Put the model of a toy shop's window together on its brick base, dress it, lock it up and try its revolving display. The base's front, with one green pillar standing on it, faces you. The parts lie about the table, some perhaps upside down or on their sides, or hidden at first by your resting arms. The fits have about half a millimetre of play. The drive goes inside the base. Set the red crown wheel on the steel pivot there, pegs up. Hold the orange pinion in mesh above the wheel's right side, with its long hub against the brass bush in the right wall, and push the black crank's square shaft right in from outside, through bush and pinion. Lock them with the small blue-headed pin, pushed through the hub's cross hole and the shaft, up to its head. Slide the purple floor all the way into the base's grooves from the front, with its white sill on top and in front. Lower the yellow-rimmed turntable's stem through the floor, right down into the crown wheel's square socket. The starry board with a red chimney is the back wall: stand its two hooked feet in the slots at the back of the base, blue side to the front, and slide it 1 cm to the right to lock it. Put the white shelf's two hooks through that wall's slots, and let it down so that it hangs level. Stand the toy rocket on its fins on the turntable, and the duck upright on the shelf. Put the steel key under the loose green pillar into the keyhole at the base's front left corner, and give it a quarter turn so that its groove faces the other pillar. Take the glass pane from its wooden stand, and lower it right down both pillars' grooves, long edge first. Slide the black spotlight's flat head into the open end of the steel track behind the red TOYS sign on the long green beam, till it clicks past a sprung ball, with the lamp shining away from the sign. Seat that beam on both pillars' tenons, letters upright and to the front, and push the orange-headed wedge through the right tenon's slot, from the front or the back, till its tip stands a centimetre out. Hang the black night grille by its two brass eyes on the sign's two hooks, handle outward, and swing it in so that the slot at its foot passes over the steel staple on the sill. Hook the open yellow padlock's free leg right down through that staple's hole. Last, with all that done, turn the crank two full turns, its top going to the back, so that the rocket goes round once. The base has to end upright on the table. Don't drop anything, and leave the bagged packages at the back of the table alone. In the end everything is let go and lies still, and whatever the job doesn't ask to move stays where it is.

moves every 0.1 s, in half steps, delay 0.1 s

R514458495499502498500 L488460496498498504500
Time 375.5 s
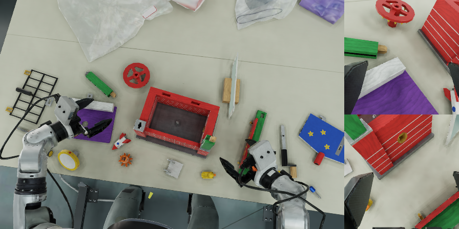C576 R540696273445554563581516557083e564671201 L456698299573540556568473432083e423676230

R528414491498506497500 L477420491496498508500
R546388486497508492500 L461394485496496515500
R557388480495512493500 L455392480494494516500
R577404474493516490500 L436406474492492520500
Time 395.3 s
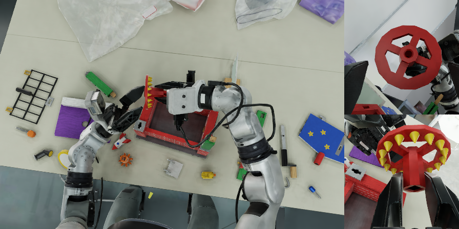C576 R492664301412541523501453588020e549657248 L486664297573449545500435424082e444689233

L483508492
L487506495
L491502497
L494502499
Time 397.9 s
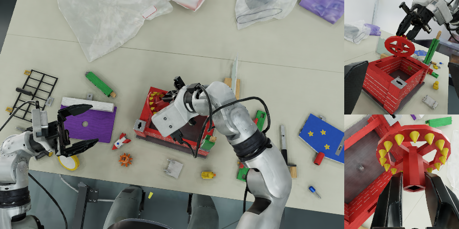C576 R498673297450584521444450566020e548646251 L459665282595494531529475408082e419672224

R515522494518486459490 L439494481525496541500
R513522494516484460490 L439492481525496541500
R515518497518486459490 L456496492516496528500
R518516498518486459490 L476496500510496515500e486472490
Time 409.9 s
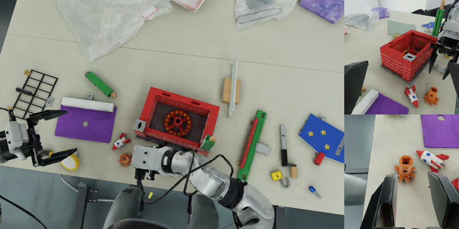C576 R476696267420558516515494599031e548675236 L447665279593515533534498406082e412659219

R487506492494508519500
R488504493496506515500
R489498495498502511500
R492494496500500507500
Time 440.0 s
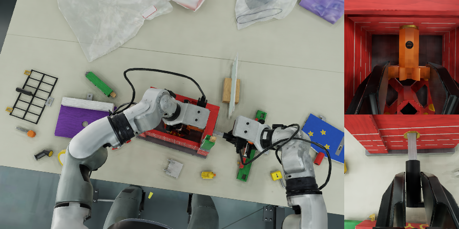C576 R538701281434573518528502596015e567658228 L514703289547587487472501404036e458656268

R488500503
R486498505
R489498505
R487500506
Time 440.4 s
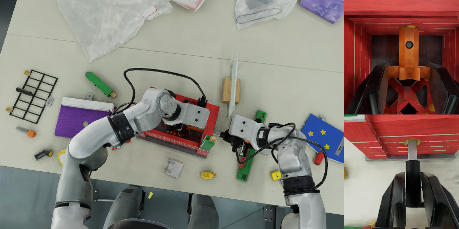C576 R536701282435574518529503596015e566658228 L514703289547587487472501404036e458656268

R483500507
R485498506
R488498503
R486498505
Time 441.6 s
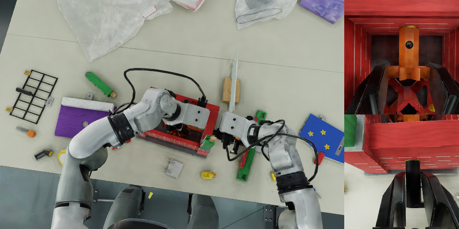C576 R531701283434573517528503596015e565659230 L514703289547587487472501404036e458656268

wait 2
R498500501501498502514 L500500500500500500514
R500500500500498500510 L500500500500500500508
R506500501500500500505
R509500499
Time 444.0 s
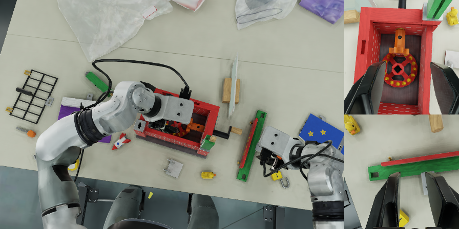C576 R560693268454587518547506588025e573645216 L503679286557582492479505402045e443647267

R544496475497510492500 L465468478499492484500
R544498475497510492500 L461472478499492484500
R553502468495512493500 L449472479499492481500
R572502456493516490500 L429468478500486478500
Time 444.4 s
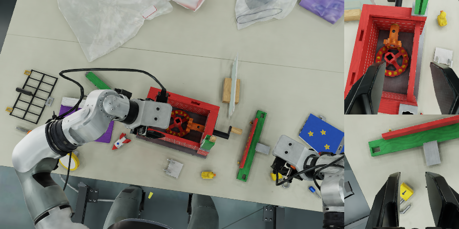C576 R569693262461590517553506585025e573641211 L494674283564576496487506401045e432647260

R573502458495516489500 L434462475500490476500
R573504458494516487500 L434462475502490474500
R573506458494516487500 L432464479502490474500
R576512455493518486500 L432464481504490473500
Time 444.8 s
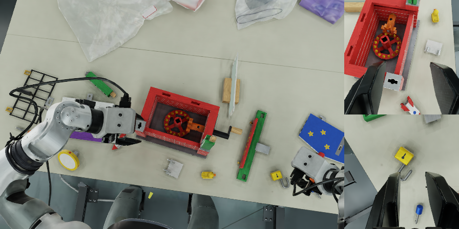C576 R581694254469594517560505580025e573638208 L480670278573568501496505400045e419646247

R575518451490518482500 L433462483505490472500e458482410
R577520450489520481500 L433456487509490470500e469508419
R572526453488522479500 L429450495512486468500
R566532458487524477500 L422450503516484470500
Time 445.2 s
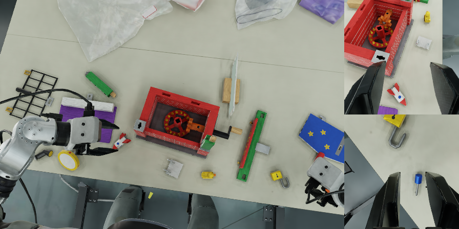C576 R592697247479597515568503573025e573638207 L468668274583555504503502400045e412647233

R555536460486522480500 L417466503513482477500
R537526470488516486500 L421482501507482478500
R521514478493510493500 L428492501503482479500
R511506485495506496500 L438498501499484481500
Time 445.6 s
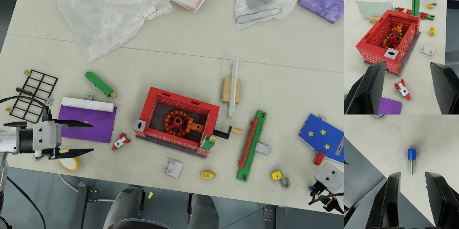C576 R598701244488599512574501567025e573639207 L456663274590540516514507401045e411655224

R509504489 L457502501498488489500e497494478
R508504490 L466506504497488488500e495490479
R508502490 L472504505496488483500
R506504491 L473500506497488478500
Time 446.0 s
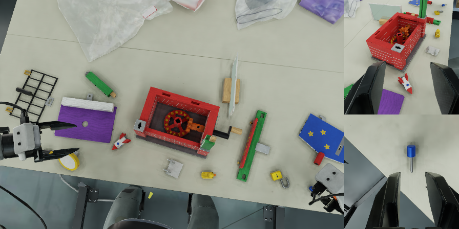C576 R598701243489599511575501567025e573639207 L450663275592532523522507403045e411657221

R505502494 L476506504495490482500
R502502496 L486508500495494489500
L493508505497492488500e498494489
L498510508494490485500e498494489
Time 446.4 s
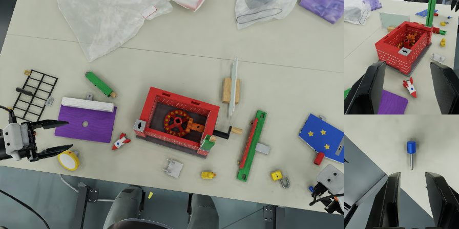C576 R599702242490599511575501566025e573639207 L447663276593525527527505404045e412659220

L499510513496488481500
L500508514496488481500
L498508508495492486500
L498508501494496495500
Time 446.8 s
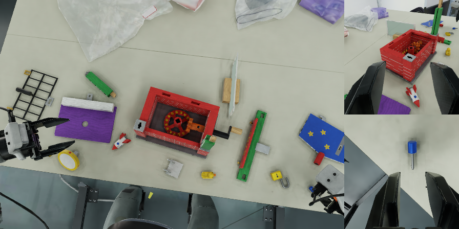C576 R599702242490599510575501566025e573639207 L448663278593515532532502405045e412660219

L497506499494498499500
L496506498
L498506497
L498506497
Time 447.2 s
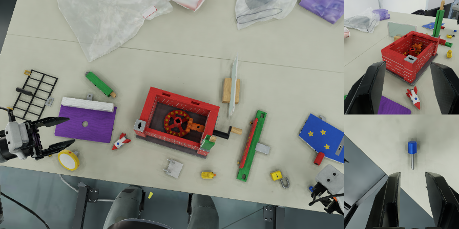C576 R599702242489599510575501566025e573639207 L448664279593514533533501406045e412660219

L499504498
hold
hold
hold
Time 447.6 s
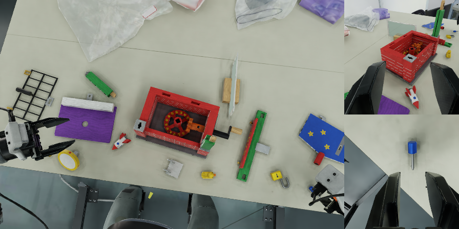C576 R599702242489599510575501566025e573640207 L448664278593514533534500406045e412660219

R501514502499496498500
R502526503498494497500
R502532503498494497500
R504520502
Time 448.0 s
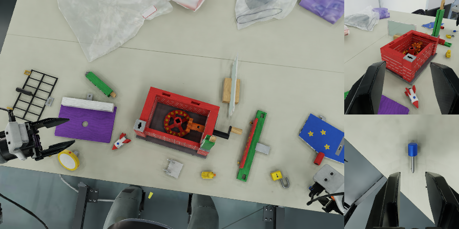C576 R599705243490599509574501567025e573642208 L447664278593515533534499406045e412660219

R501518502
R501516504501496497500
R498518504
R499512503
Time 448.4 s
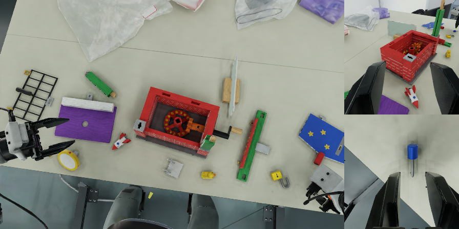C576 R599708243491599509573500568025e573644208 L447664278593515533534499406045e412660219

R498514504
R498516504
R498516504
R499510503
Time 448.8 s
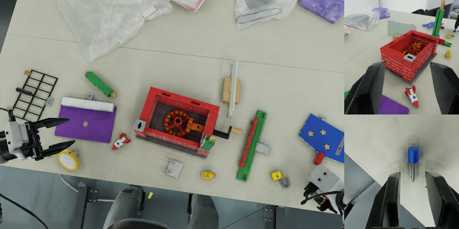C576 R599710243491599509573500568025e573645209 L447664278593515533534499406045e412660219

R499504503
hold
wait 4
R501504502
R500506500
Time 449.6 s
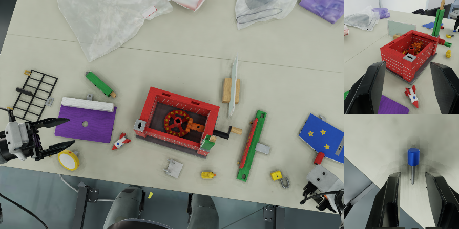C576 R599711243491599509572500569025e573646209 L447664278593515533534499406045e412660219

R500508500
R500512500
R500500500
hold
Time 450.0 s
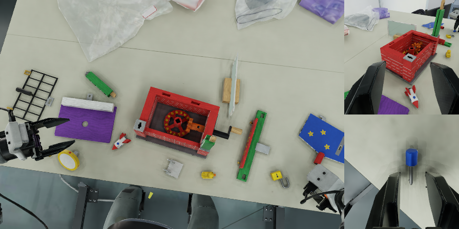C576 R600711244492599510572499569025e573646209 L447664278593515533534499406045e412660219

R496498498
hold
hold
R501500497500500500475
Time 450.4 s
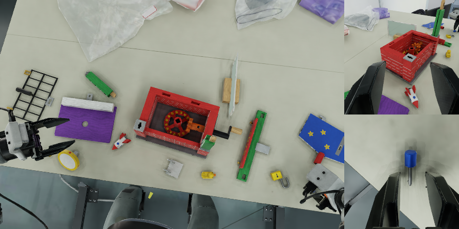C576 R599711244492599510572499569025e573646209 L447664278593515533534499406045e412660219

R501500497500500500475
R502500499500502500488
hold
hold
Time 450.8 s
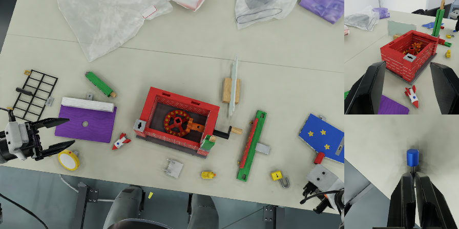C576 R599711244492599509572500569003e573646209 L447664278593515533534499406045e412660219

hold
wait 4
R499470498
R498440497
R497446499
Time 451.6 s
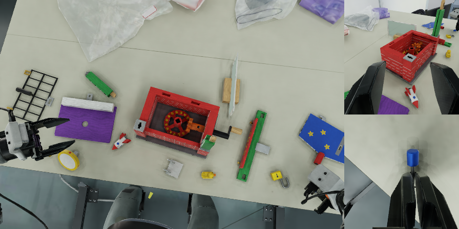C576 R600708243492599509573500568003e573645209 L447664278593515533534499406045e412660219

R493474505
R495496503
R499496503
R502496503
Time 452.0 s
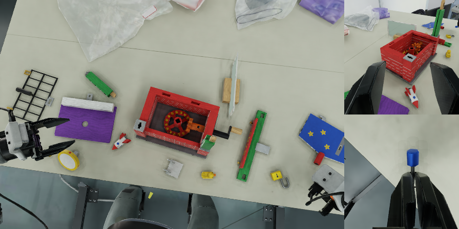C576 R599704243491599509573500569003e573641208 L447664278593515533534499406045e412660219

R502496503
R501496502
hold
hold
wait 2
